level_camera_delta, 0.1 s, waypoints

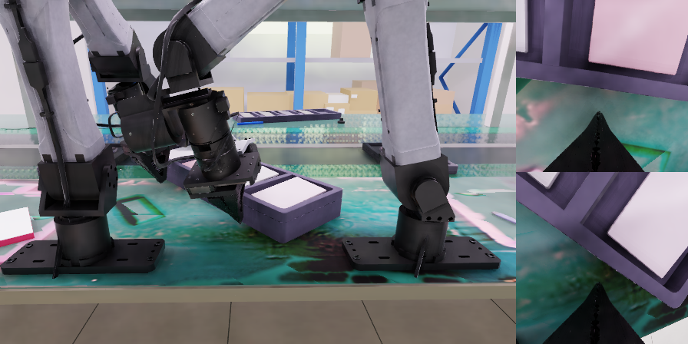R -30 226 466, 25 94 24, 95 -19 -23, 0. L -203 228 651, 21 96 20, 75 -3 -66, 0. Camera 263, 0 32 95, 100 0 0

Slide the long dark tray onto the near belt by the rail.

R502516508500499502500 L506514516505497499500
